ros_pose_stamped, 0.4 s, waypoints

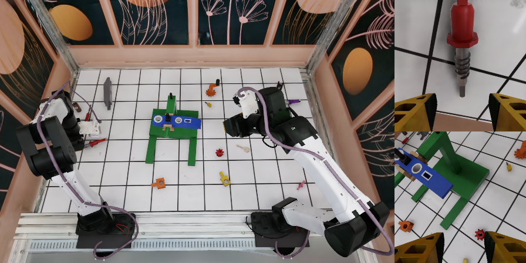R 266 -123 268, 50 56 -67, 56 -79 -24, 37. L 304 459 55, -5 15 -99, -94 -33 0, 46. Camera -167 -5 967, 49 -1 -87, -1 -100 1
right_pose: {position: {x: 0.2655, y: -0.1229, z: 0.2684}, orientation: {x: -0.883, y: -0.233, z: -0.340, w: 0.225}}
right_gripper: {position: 0.0366}
left_pose: {position: {x: 0.3038, y: 0.4586, z: 0.0553}, orientation: {x: -0.813, y: 0.577, z: 0.065, w: 0.044}}
left_gripper: {position: 0.0456}

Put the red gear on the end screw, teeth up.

right_pose: {position: {x: 0.2654, y: -0.1229, z: 0.2682}, orientation: {x: -0.883, y: -0.233, z: -0.340, w: 0.225}}
right_gripper: {position: 0.0375}
left_pose: {position: {x: 0.3035, y: 0.4621, z: 0.0232}, orientation: {x: -0.811, y: 0.580, z: 0.063, w: 0.047}}
left_gripper: {position: 0.0460}
